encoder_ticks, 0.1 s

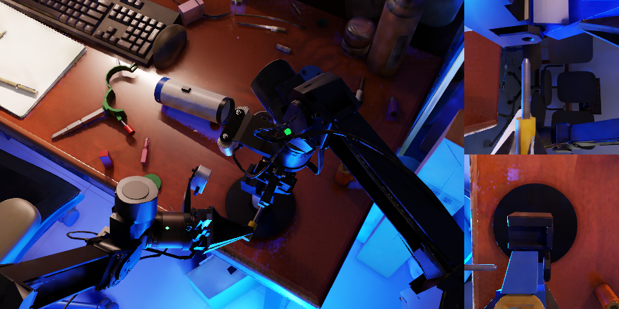R joints 34 121 125 -83 -5 -31, 361 -43 158, 9 20 -98, 91 -42 0, 24. L joints -26 97 38 37 57 -61, 281 4 112, 8 -97 -22, -12 -23 97, 12. Camera 2 -4 879, 48 4 -88, 2 -100 -3
2440,3422,3475,1104,1988,1696,24,1753,3156,2480,2473,2699,1349,12

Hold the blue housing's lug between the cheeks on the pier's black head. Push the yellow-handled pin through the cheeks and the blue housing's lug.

2439,3418,3454,1123,1986,1696,0,1753,3156,2481,2473,2699,1348,0
